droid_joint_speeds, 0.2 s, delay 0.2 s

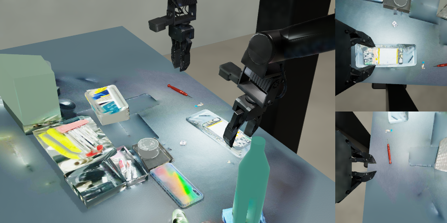R joints 45 -21 3 -125 -36 70 -23, 37 -245 59, 0 0 -100, 10 -99 0, 27. L joints -8 54 -79 -112 3 46 -9, 93 172 10, 2 -21 -98, -99 -11 0, 71. Camera 769 901 733, -43 -72 -54, -86 51 1

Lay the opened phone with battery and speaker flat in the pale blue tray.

[0.00, 0.00, 0.00, 0.00, 0.00, 0.00, 0.00, 0.74, 0.01, 0.01, 0.00, -0.01, 0.00, 0.00, 0.02, 0.66]
